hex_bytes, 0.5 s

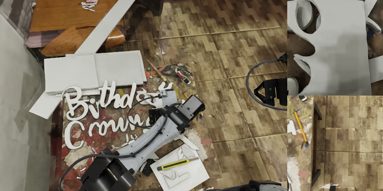R 368 488 253, -10 88 47, 98 1 17, 98. L 83 739 279, -14 84 53, 98 4 19, 96. Camera 800, 0 90 43, 100 0 0

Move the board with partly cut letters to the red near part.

8008008008008008000008048027F97FF7F47F901D
